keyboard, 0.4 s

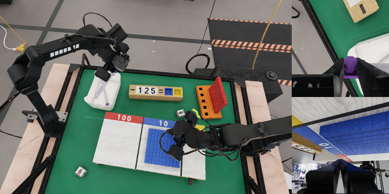R 107 686 188, -67 65 37, -47 2 -88, 0. L -123 662 486, 19 97 18, -52 25 -82, 16. Camera 824, 2 89 45, 100 -2 0

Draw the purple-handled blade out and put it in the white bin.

L> a18 f16 w1 e2 j3 x16
